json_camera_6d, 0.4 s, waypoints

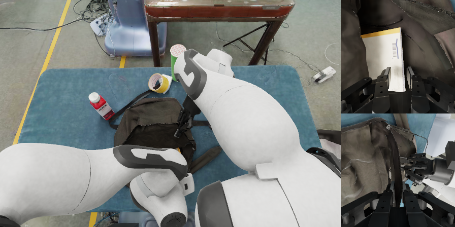R 30 72 742, -42 82 39, 11 47 -87, 10. L -22 219 807, -9 -20 98, 17 96 21, 29. Camera 861, -2 -39 -92
{"right": {"position": [0.030, 0.072, 0.742], "rotation": [0.900, 0.324, 0.291, 0.112, 0.475, -0.873], "gripper": 0.010}, "left": {"position": [-0.022, 0.219, 0.807], "rotation": [0.980, -0.189, 0.055, 0.174, 0.962, 0.209], "gripper": 0.029}}

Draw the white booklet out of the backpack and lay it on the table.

{"right": {"position": [0.030, 0.072, 0.743], "rotation": [0.900, 0.324, 0.290, 0.110, 0.475, -0.873], "gripper": 0.000}, "left": {"position": [-0.025, 0.210, 0.813], "rotation": [0.982, -0.181, 0.056, 0.166, 0.965, 0.202], "gripper": 0.029}}
